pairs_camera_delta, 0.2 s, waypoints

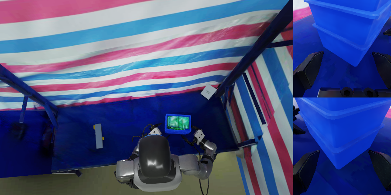R 250 211 1129, -73 -47 50, 65 -71 29, 79. L 113 204 1134, 81 -37 45, 54 78 -33, 82. Camera 1153, -1 -37 -93

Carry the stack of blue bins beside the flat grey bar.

R: position x=+0 y=+0 z=+0 rotation rx=+0.0 ry=-0.1 rz=-0.1 grip=+1
